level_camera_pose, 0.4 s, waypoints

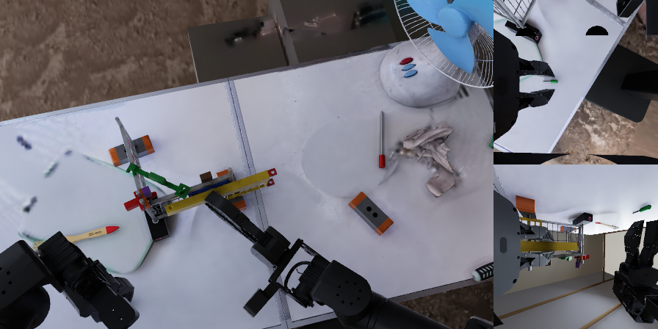R -67 1000 278, -77 -3 64, 2 -100 -3, 26. L -258 1061 84, 9 99 -9, -71 0 -70, 33. Camera 1112, 0 94 34, 100 0 0
R483750320423497564502400497026 L436765271509599491429500430033

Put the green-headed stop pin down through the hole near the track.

R483750320423497564502400497000 L437774271510599490429500430032
